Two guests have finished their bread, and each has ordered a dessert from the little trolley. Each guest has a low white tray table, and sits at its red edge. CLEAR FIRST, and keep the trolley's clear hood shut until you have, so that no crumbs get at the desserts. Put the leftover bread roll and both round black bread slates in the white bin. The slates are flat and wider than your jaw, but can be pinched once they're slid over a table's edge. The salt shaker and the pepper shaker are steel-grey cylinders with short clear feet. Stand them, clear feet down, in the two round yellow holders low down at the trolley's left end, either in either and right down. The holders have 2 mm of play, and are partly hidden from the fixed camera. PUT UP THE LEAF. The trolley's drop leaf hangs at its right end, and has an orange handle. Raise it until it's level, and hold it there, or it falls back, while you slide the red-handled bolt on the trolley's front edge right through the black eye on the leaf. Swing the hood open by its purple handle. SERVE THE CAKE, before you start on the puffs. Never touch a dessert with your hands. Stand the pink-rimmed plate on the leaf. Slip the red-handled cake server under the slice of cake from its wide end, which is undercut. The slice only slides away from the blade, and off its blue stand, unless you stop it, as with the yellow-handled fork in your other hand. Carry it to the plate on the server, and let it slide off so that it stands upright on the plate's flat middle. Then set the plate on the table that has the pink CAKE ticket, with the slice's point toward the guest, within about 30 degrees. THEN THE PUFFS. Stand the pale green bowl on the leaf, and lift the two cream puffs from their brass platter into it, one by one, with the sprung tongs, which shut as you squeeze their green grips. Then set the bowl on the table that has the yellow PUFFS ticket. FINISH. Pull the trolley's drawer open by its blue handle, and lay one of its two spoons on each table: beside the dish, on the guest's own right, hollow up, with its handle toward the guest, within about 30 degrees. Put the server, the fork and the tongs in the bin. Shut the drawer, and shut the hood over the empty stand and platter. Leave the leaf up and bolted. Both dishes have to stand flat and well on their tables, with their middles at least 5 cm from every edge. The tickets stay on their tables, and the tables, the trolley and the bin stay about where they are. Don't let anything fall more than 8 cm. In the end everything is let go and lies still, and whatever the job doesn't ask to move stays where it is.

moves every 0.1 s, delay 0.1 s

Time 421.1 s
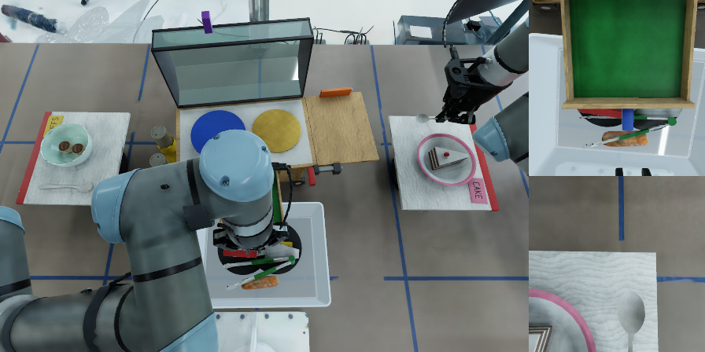C570 R614666351494600500501500600005 L493649266502598483599500510019

hold
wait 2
L500506500500499500481
L500512499500499500481
L500517499500499500481
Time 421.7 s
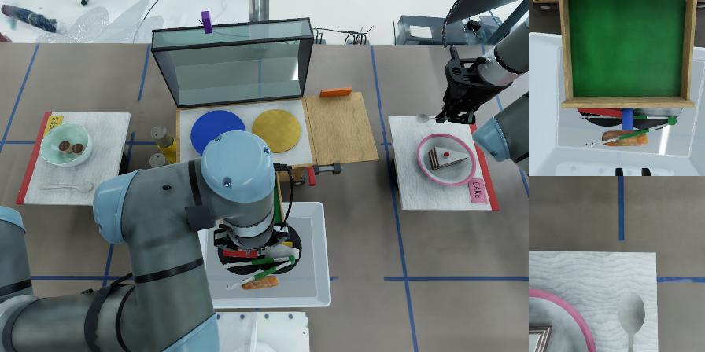C570 R614666351494600500501500600005 L493649265501598483599500511019

L499522498
L499524498500500500493
L499525498
L500525497
